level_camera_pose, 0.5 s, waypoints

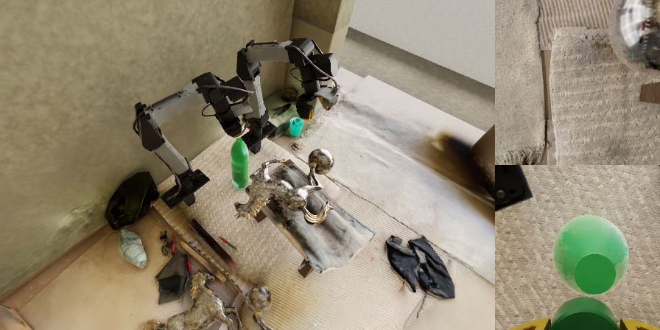R -51 797 760, 27 95 13, 42 0 -91, 29. L 269 750 808, 34 88 -32, -70 1 -71, 94. Camera 1197, 0 80 60, 100 0 0
R487699440527595513542500409029 L567688452534588468430501429094

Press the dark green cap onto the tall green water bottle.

R490700440529595513542500409000 L567687452
